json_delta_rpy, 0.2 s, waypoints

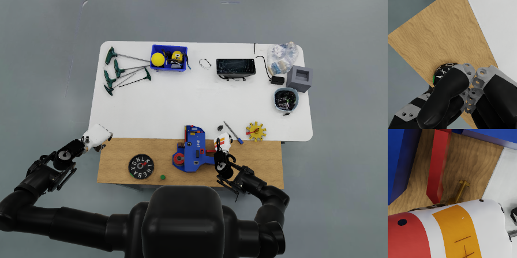R 388 -168 9, 0 -6 -100, 96 28 -2, 20, tips -40 129 183, -44 173 202, -46 125 145, -65 132 133, -87 137 128. L 340 371 188, -10 -18 -98, 87 -50 0, 20, tips 36 109 196, 39 165 208, 41 119 149, 61 124 139, 84 127 136. Camera 79 -25 1306, 29 1 -96, 4 -100 0

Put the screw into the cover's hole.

{"right": {"position": {"x": -0.3, "y": 0.2, "z": -0.1}, "grip": 0.00, "index": {"index_x": 0.0, "index_y": -0.1, "index_z": 0.0}, "little": {"little_x": -0.1, "little_y": 0.0, "little_z": 0.1}}, "left": {"position": {"x": 0.1, "y": 0.0, "z": 0.1}, "rotation": {"roll": 0.0, "pitch": 0.0, "yaw": -0.1}, "grip": 0.26, "index": {"index_x": 0.0, "index_y": -0.1, "index_z": 0.0}, "middle": {"middle_x": -0.1, "middle_y": 0.0, "middle_z": -0.2}}}
